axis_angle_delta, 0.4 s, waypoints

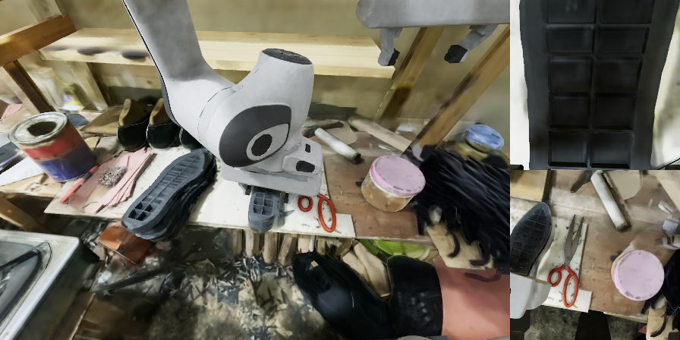R 334 -224 329, 2 -1 -100, 4 -100 1, 78. L 329 -32 43, -6 6 -100, -26 -97 -4, 77. Camera 39 7 437, 68 -3 -74, -4 -100 0

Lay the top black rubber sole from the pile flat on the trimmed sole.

left position: 0.3 -0.2 7.9; rotation: -0.02 1.00 0.06 0.2; gripper: 7.8
